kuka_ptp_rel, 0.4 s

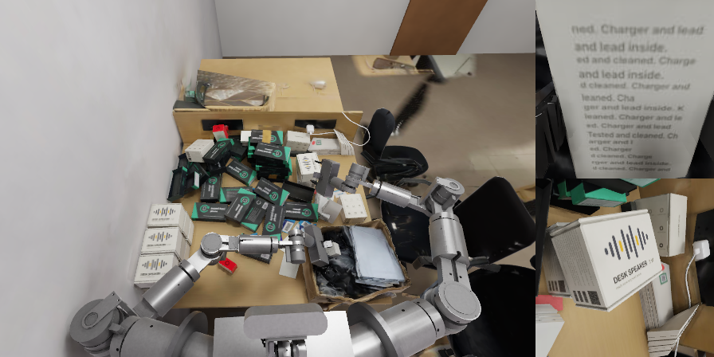R joints -9 51 2 -84 38 55 -9, 733 -250 269, 76 28 -59, 64 -22 73, 96. L joints 12 113 18 -48 -88 44 -6, 352 -269 159, 3 -59 -81, -100 -6 0, 54. Camera -97 36 1415, 57 -3 -82, -6 -100 0

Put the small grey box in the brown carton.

L: PTP_REL {A1 0.00, A2 0.12, A3 0.04, A4 0.25, A5 -0.13, A6 -0.04, A7 0.16}
L: GRIP(48.5)
